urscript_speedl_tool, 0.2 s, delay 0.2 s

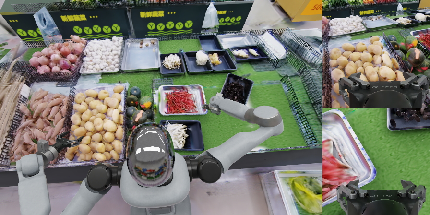R 378 1172 687, 11 94 34, 90 5 -44, 102. L -527 952 405, 23 58 78, 96 -1 -28, 102. Camera 1237, -1 85 53, 100 1 0

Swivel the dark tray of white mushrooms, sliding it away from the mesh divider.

speedl(in_tool([-0.117, -0.109, -0.018, 0.04, -0.05, 0.01]), a=5) # right
rq_move(0) # right
speedl(in_tool([0.000, 0.000, 0.000, 0.00, 0.00, 0.00]), a=5) # left
rq_move(0) # left
